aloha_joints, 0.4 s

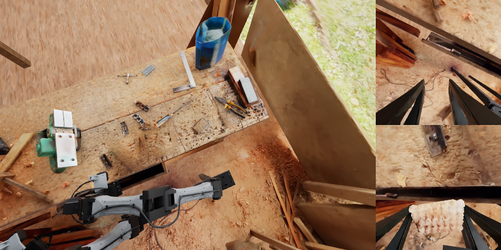R joints 74 146 135 -67 12 74, 186 310 55, 25 14 -96, -1 -99 -15, 88. L joints 84 107 90 -65 14 58, 80 575 131, 26 11 -96, 43 -90 1, 45. Camera 141 -98 871, 25 -10 -96, -37 -93 0
[1.469, 1.865, 1.562, -1.126, 0.247, 1.009, 0.45, 1.287, 2.549, 2.357, -1.168, 0.210, 1.296, 0.89]

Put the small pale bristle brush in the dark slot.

[1.469, 1.865, 1.562, -1.126, 0.247, 1.009, 0.45, 1.297, 2.647, 2.355, -1.135, 0.224, 1.304, 0.48]
